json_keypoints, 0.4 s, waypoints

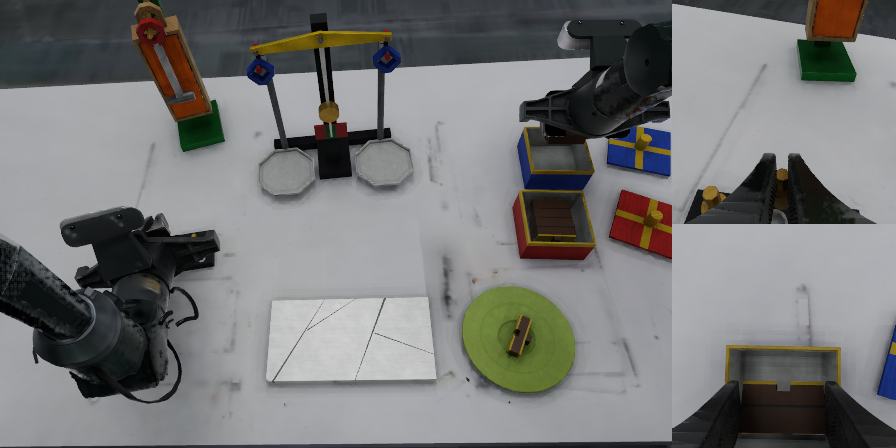R 447 -285 80, 44 -2 -90, -8 -100 -2, 46. L 339 255 66, 90 18 -40, 22 -97 6, 7. Camera 17 -2 569, 52 5 -85, -2 -100 -7
{"right": {"points": [393.6, -282.3, 187.4, 449.4, -251.9, 80.4, 444.3, -317.3, 79.3]}, "left": {"points": [230.9, 233.4, 114.2, 341.7, 241.9, 67.1, 335.8, 267.8, 65.4]}}

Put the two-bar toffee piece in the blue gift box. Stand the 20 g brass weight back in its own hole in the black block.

{"right": {"points": [393.5, -282.7, 187.3, 448.7, -257.8, 80.1, 444.3, -312.6, 79.3]}, "left": {"points": [231.2, 232.7, 105.2, 340.0, 245.2, 55.1, 335.6, 264.7, 54.3]}}
